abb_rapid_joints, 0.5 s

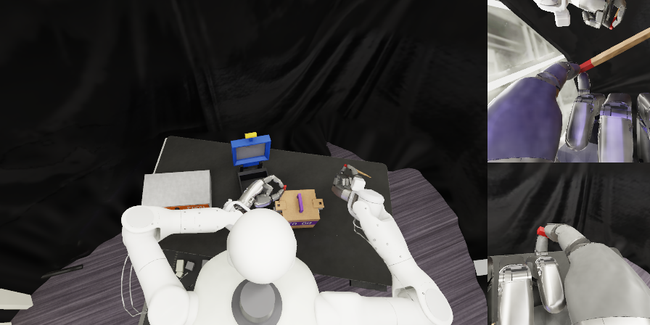R joints 12 -67 78 107 98 -38 18, 532 -378 275, 99 -11 8, -13 -65 75, 5, tips -36 -92 197, -36 -104 195, -23 -72 106, -6 -78 95, 15 -80 89. L joints 84 -36 -18 113 -33 -51 9, 411 -106 322, 6 -100 -4, 100 6 -1, 3, tips -39 92 193, -38 105 193, -18 76 104, 0 81 93, 21 83 87. Camera 10 32 1243, 48 1 -88, 2 -100 0
T_ROB_R: MoveAbsJ [12.0,-66.5,78.1,106.7,98.4,-38.0,18.4], vmax, fine, tool0;
T_ROB_R: g_MoveTo 4.6;
T_ROB_R: Set_thumb [-36.0,-91.8,196.6];
T_ROB_R: Set_index [-36.1,-104.2,195.4];
T_ROB_R: Set_middle [-23.3,-71.9,106.0];
T_ROB_R: Set_ring [-5.5,-77.5,94.7];
T_ROB_R: Set_little [15.2,-79.8,88.6];
T_ROB_L: MoveAbsJ [84.0,-36.0,-17.8,112.5,-32.7,-51.5,8.8], vmax, fine, tool0;
T_ROB_L: g_MoveTo 3.1;
T_ROB_L: Set_thumb [-38.7,92.3,192.8];
T_ROB_L: Set_index [-38.2,105.0,193.5];
T_ROB_L: Set_middle [-18.2,76.0,103.9];
T_ROB_L: Set_ring [-0.2,81.3,92.9];
T_ROB_L: Set_little [20.5,83.0,86.7];

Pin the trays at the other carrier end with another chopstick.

T_ROB_R: MoveAbsJ [-21.3,-67.1,111.2,114.8,116.2,-41.7,-7.3], vmax, fine, tool0;
T_ROB_R: g_MoveTo 0.0;
T_ROB_R: Set_thumb [-36.2,-91.3,196.9];
T_ROB_R: Set_index [-36.1,-104.3,195.5];
T_ROB_L: MoveAbsJ [79.7,-35.2,-16.4,110.7,-32.4,-52.0,12.3], vmax, fine, tool0;
T_ROB_L: g_MoveTo 0.0;
T_ROB_L: Set_thumb [-38.9,92.0,193.0];
T_ROB_L: Set_index [-38.2,105.1,193.6];
T_ROB_L: Set_little [20.6,82.9,86.8];
